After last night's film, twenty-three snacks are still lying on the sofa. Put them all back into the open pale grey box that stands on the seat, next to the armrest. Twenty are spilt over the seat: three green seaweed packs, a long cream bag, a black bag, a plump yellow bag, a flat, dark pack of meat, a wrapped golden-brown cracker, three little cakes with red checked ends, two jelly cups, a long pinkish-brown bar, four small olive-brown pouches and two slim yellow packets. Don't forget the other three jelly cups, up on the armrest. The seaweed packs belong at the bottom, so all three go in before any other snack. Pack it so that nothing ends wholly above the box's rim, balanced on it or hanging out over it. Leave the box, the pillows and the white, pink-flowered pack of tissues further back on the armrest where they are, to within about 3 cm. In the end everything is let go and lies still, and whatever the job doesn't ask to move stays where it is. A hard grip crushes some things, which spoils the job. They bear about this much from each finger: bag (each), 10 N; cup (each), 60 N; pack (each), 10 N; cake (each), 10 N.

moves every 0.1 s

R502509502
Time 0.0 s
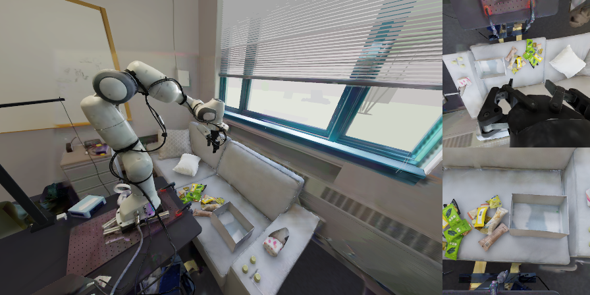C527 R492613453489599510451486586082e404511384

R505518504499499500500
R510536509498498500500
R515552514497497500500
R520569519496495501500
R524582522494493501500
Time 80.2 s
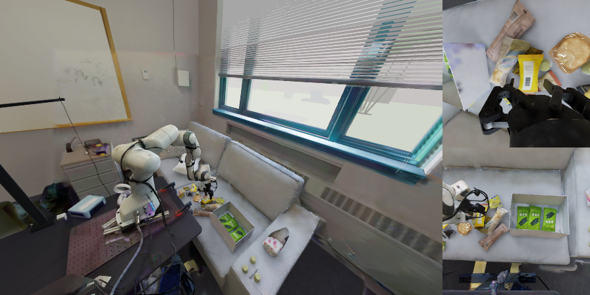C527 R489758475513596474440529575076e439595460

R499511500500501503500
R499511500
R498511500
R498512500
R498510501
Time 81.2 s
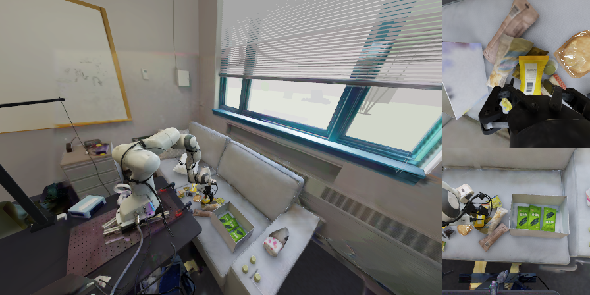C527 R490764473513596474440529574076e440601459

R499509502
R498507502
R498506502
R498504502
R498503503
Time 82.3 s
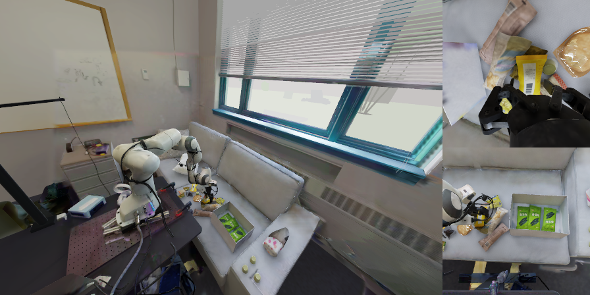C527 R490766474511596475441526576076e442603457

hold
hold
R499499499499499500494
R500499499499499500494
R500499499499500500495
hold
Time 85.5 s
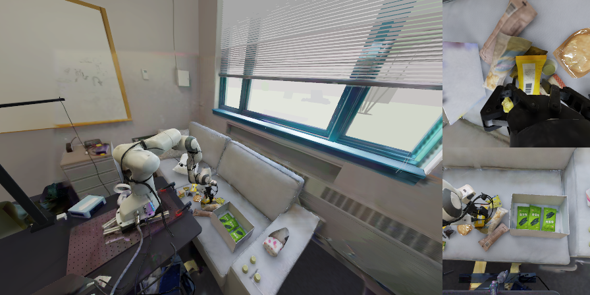C527 R490766474511596474440527576067e442603457

R499500499500500500510
R499500499500500500510
R499500499500500500496
R499500499500500500490
R500500500500500500490
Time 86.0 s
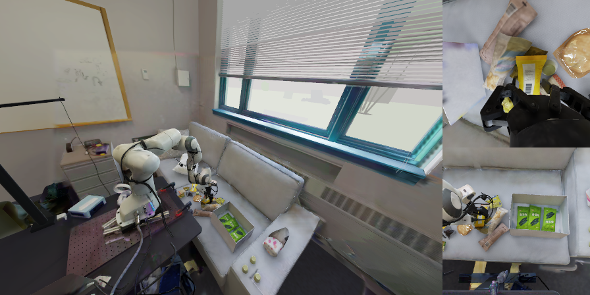C527 R490766473510596474440527576067e442603457

hold
hold
hold
R500500500500500500510
R500500500500500500510
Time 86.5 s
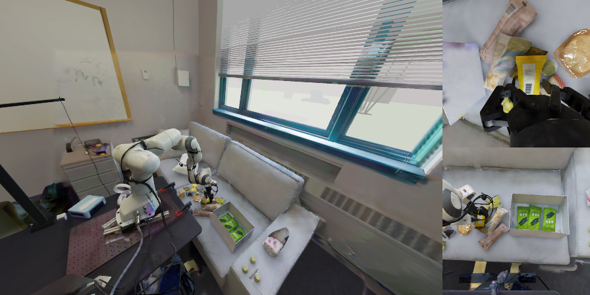C527 R490766473510596474440527576073e442603457

R500500500500500500496
R500500500500500500490
R500500500500500500490
hold
hold
hold
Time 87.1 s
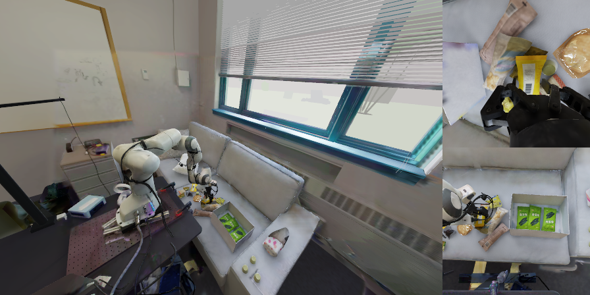C527 R490766473510596474440527576067e442603457

R500500500500500500510
R500500500500500500510
R500500500500500500496
R500500500500500500490
R500500500500500500491
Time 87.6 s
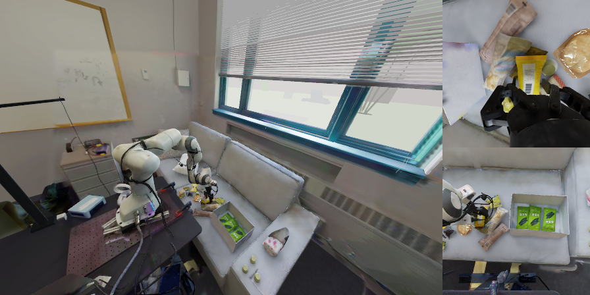C527 R490766473510596474440527576067e442603457

hold
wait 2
R500500500500500500508
R500500500500500500508
R500500500500500500496
R500500500500500500491
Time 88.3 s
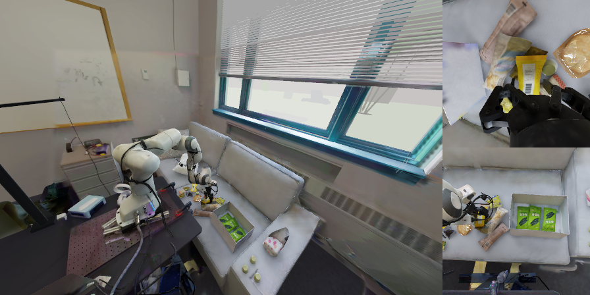C527 R490766473510596474440527576069e442603457

R500500500500500500494
hold
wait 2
R500500500500500500508
R500500500500500500508
R500500500500500500496
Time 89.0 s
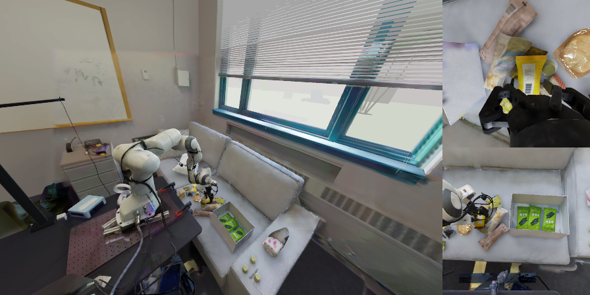C527 R490766473510596474440527576074e442603457

R500500500500500500491
R500500500500500500494
hold
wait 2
R500500500500500500508
R500500500500500500508
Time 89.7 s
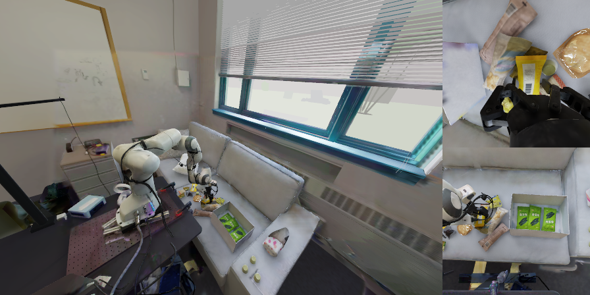C527 R490766473510596474440527576068e442603457

R500500500500500500496
R500500500500500500491
R500500500500500500494
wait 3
R499493501
R499485501
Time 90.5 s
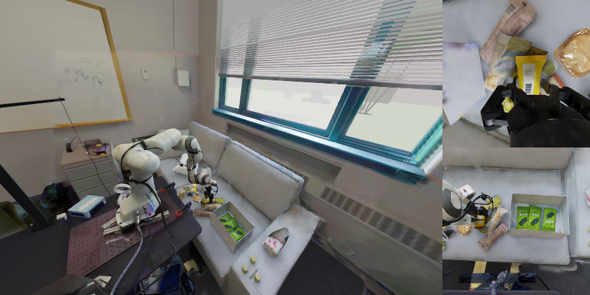C527 R490766474510596474440527576066e442602457

R499472502
R498460503
R499444502
R500433500
R509423488500498500500
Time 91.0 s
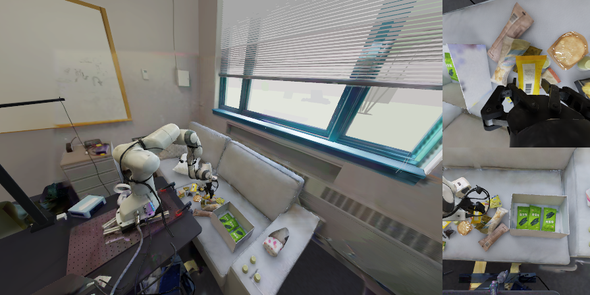C527 R491752476510596476442526577066e443590457

R518417477
R533426459501497500500
R543438447501497501500
R552459437503498502500
R558476434504497501500
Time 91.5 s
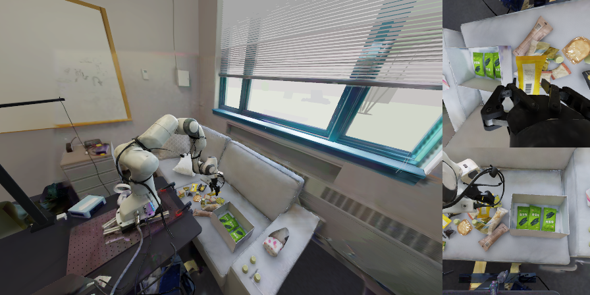C527 R505730460510596475442526578066e449570449

R562489435505497501500
R562496438505496500500
R562499442505496500500
R563500447506496500500
R566500449506496500500
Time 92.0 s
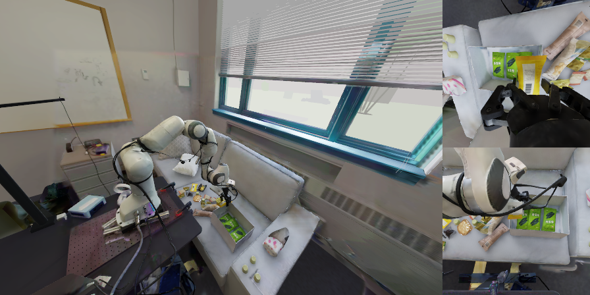C527 R527728432509597479442522579066e466568432

R569501450506496499500
R571503448505496499500
R571505447504496499500
R566519451503496500500
R562531456503496500500
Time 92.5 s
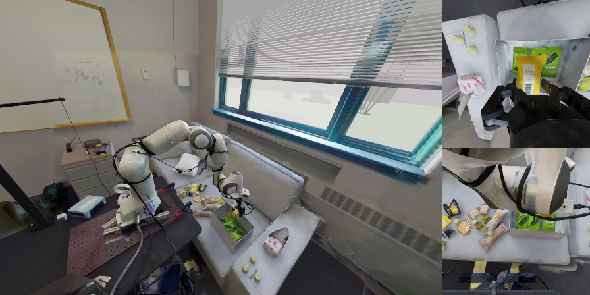C527 R549726409509598484442519579066e477572412

R546551473502496500500
R532567488502496499500
R520574500501496499500
R514575507500496499500
R513566509500497498500
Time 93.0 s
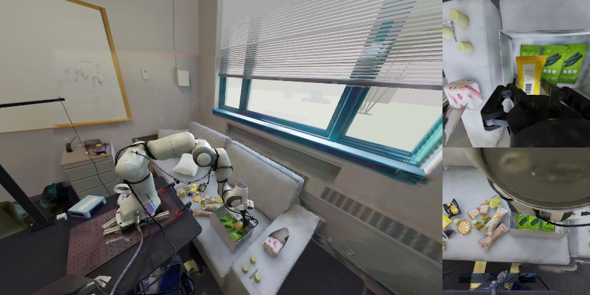C527 R555745402508599485441517579066e482590404

R515558507501497498500
R515548506
R515541505
R513532504
R512526503
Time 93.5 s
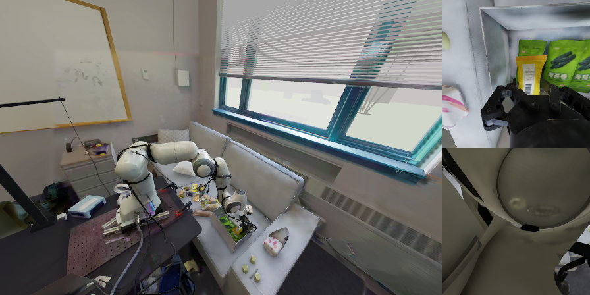C527 R557759403509598485440517578066e482605403

R510518503
R509513504
R508509504
R506508504
R505507504
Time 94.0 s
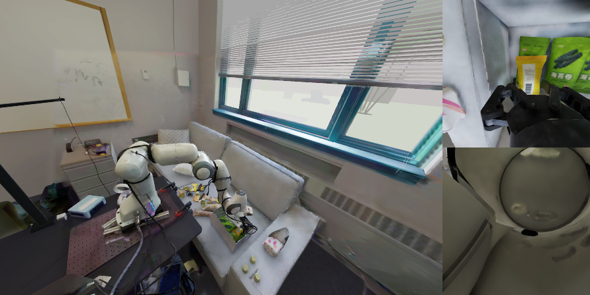C527 R558762403510598485440518578066e481609403

R505507503
R504507503
R503505502
R502503501
R502501501
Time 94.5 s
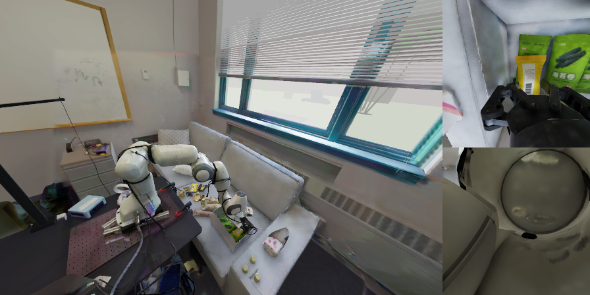C527 R559764403510599486440517578066e481612402

R501499501
R501498501
R500498501
hold
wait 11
R499499500499501500508
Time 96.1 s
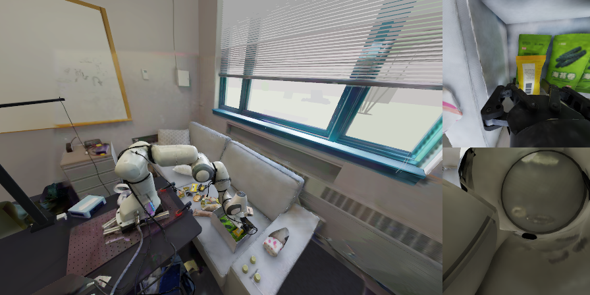C527 R559764404510599486439517578067e481612402

R499498500499501500508
R499491500499501500506
R498484499
R498469498
R497457497
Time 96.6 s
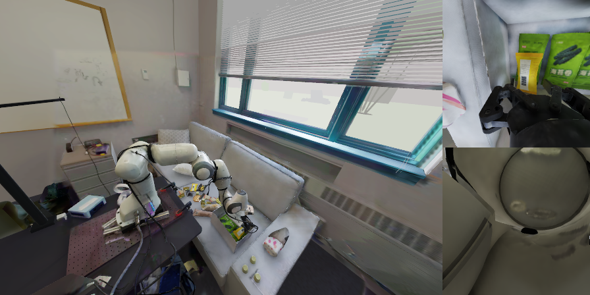C527 R560761405510599486439517578074e481609403

R495440497
R493428498
R477425512500500502509
R462427525501500505509
R443439541501500507507
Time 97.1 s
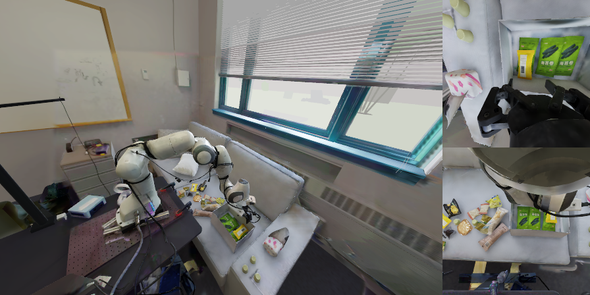C527 R558736410509599487439516578083e481584406

R431451552502501509500
R426460557502502511500
R426464557502502511500
R434467551502503510500
R442469545502503508500
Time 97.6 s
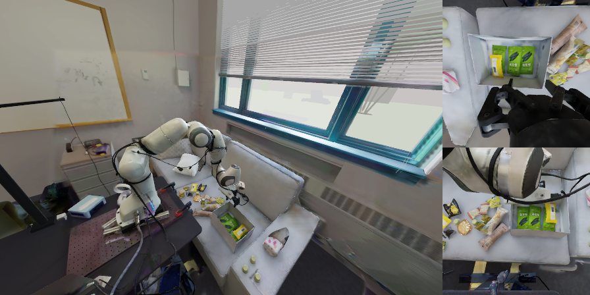C527 R537724432498600491437506577082e475566414

R453473535501503506500
R462477528500503504500
R473483519500503503500
R481487513499503502500
R490492506499503501500
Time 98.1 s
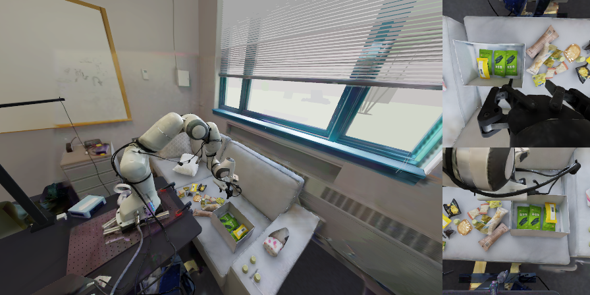C527 R522716445492599493437500577082e469557418

R496496501499503500500
R499498499499503500500
R501499498499503500500
R502499499499503500500
R503499499500503500500
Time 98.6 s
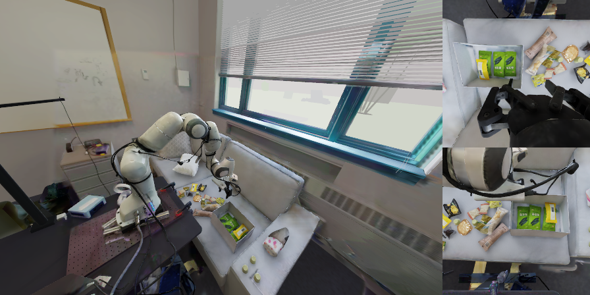C527 R521715445492599493437500578082e468556418

R503499499
R503499499
R502500499
R502500499
hold
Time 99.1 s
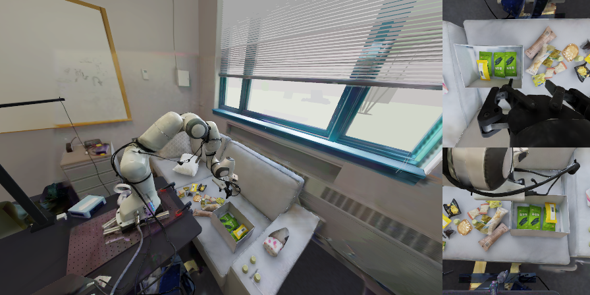C527 R521715445492599493439501579082e468555418

hold
hold
hold
R501501502
hold
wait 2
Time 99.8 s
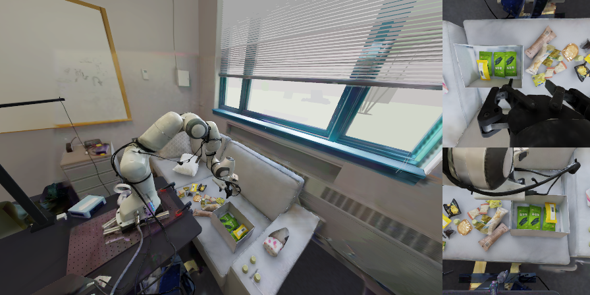C527 R521715445492599493439500579082e468556419

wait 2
R495507504499502499500
R489513508498504498500
R478526516496511496500
R469537523494517494500
R461550530492525489500
R456558533490531486500
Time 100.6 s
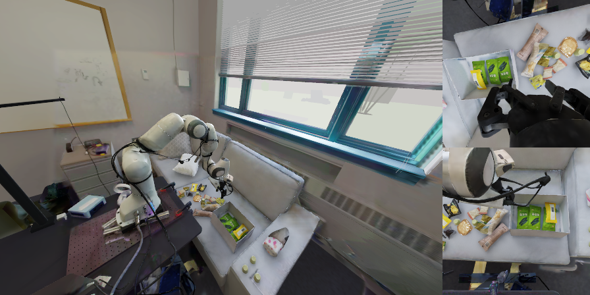C527 R513722451492599490452505587082e466560426

R462562528491530485500
R472563522492526485500
R490558511495518487500
R503554502497511490500
R512542496499506492500
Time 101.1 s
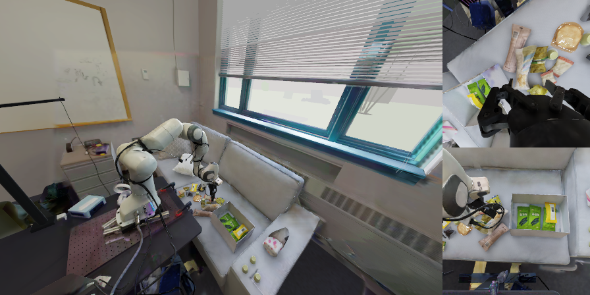C527 R496743460498598481481519596082e454577448

R516532494500503494500
R516519496500502495500
R513510500500501496500
R511505501501500496500
R510502501501500496500
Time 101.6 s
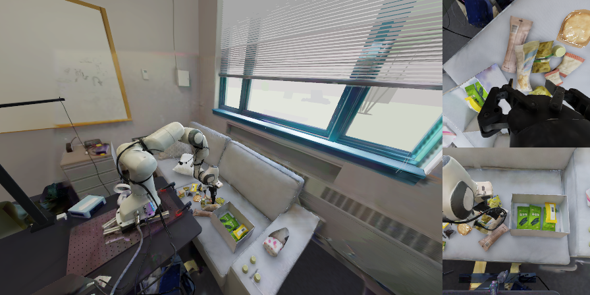C527 R498750459500598480484520597082e455585449

R508502499500500496500
R508502498500500497500
R506502498500500497500
R504502499
R502502500
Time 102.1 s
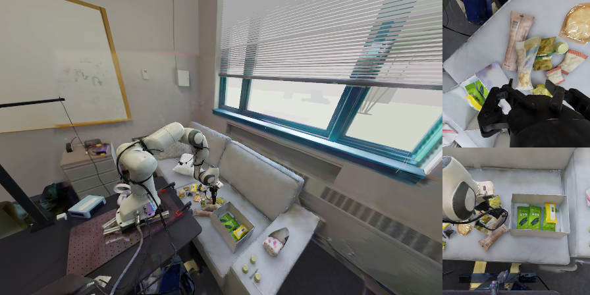C527 R500750458502598480484520597082e455586449

hold
hold
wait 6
R501502499
R503504499501500501500
R504506498
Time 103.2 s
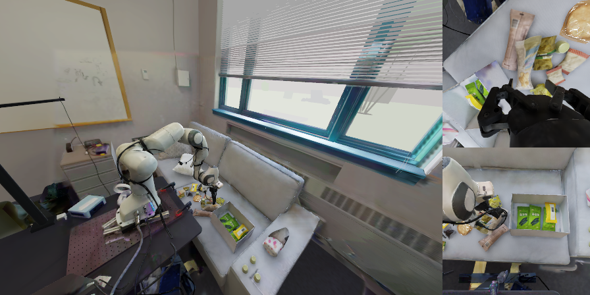C527 R501751458503598480485520597082e454587450

R504509498
R502511498
R501512499
R500513500
R500512501
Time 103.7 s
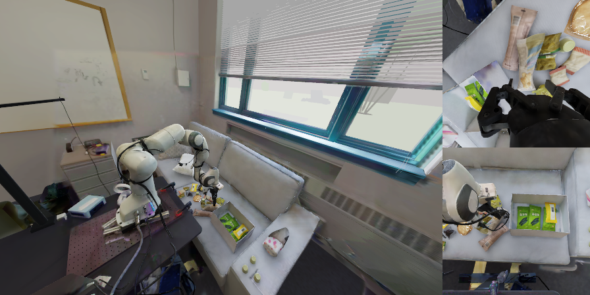C527 R502754457503598480485520597082e455589449

R500512502
R500512502
R500512501
R500513501
R500512501
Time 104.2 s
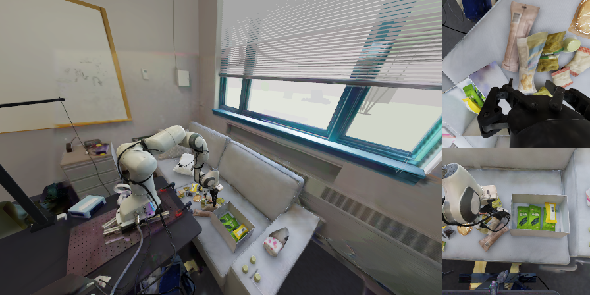C527 R502757456503598479485521597082e455592449

R500512502
R500512502
R500513502
R499513502
R499512502
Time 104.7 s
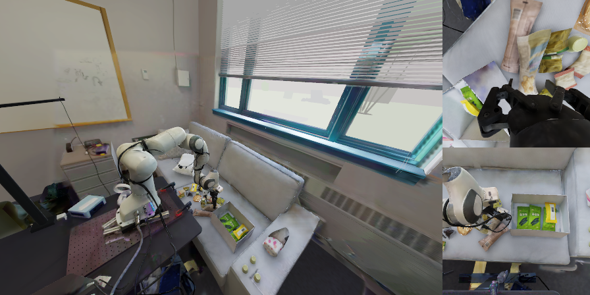C527 R502761455503598479485521597082e455596449

R499512502
R499512503
R499513503
R499513503
R499510503
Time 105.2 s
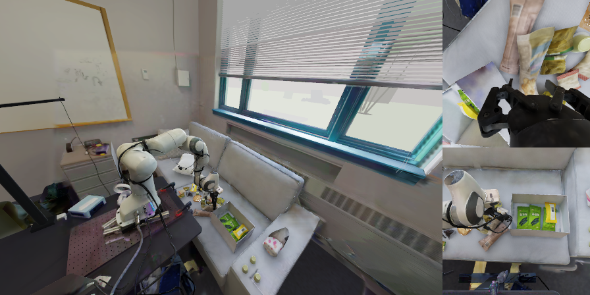C527 R502764455503598479484521597082e456599448

R499510503
R499509503
R499509503503500501500
R499509503
R499508503
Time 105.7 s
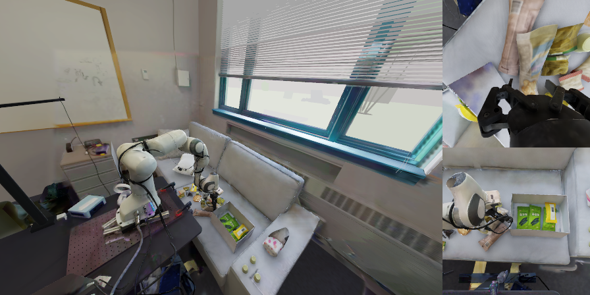C527 R502766455504598480485521597082e456601448

R499506503
R498504503
R498503504
R498502504
R499502503
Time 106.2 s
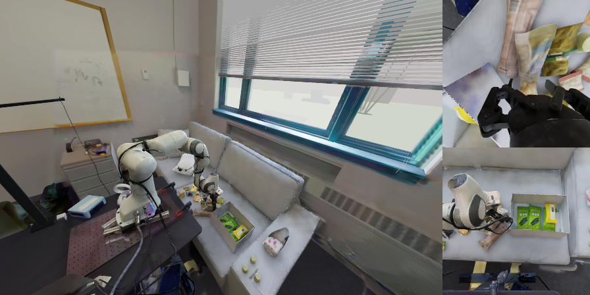C527 R502767455503598481485519597082e456602447

hold
hold
R500500500500499500481
R499500500500500500481
R499500500500500500483
